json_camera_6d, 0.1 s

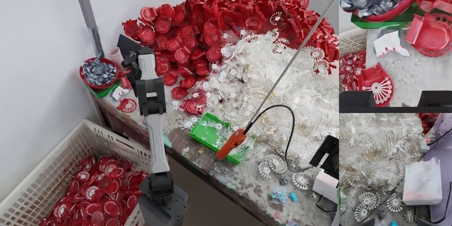R 496 173 687, 44 -2 90, 80 47 -38, 74. L -156 -91 1102, -50 44 75, 61 -44 66, 21. Camera 1302, 0 -63 -78
{"right": {"position": [0.496, 0.173, 0.687], "rotation": [0.413, -0.884, -0.218, 0.799, 0.467, -0.378], "gripper": 0.074}, "left": {"position": [-0.156, -0.091, 1.102], "rotation": [-0.623, -0.781, 0.052, 0.606, -0.439, 0.663], "gripper": 0.021}}

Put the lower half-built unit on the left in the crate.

{"right": {"position": [0.496, 0.173, 0.688], "rotation": [0.413, -0.885, -0.216, 0.800, 0.466, -0.378], "gripper": 0.074}, "left": {"position": [-0.160, -0.090, 1.104], "rotation": [-0.620, -0.783, 0.045, 0.613, -0.448, 0.651], "gripper": 0.020}}
